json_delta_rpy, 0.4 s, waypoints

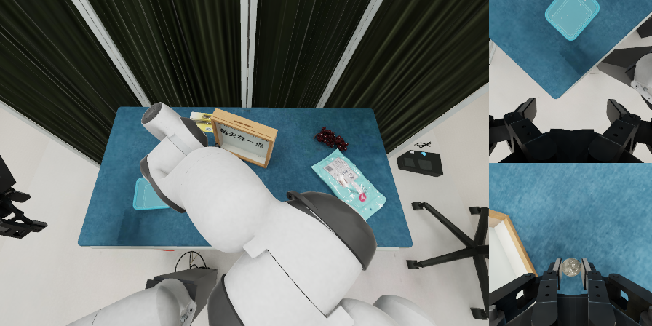R 465 157 88, 0 -38 -93, -64 72 -29, 24. L 208 502 341, -1 -3 -100, -63 -78 3, 85. Camera 160 20 826, 40 3 -91, 9 -100 1

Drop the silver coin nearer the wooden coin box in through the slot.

{"right": {"position": {"x": 5.9, "y": -9.5, "z": 50.0}, "rotation": {"roll": -19.1, "pitch": 3.6, "yaw": 13.2}, "grip": 0.00}, "left": {"position": {"x": 0.8, "y": -0.1, "z": -0.7}, "rotation": {"roll": 0.0, "pitch": 0.0, "yaw": -0.1}}}
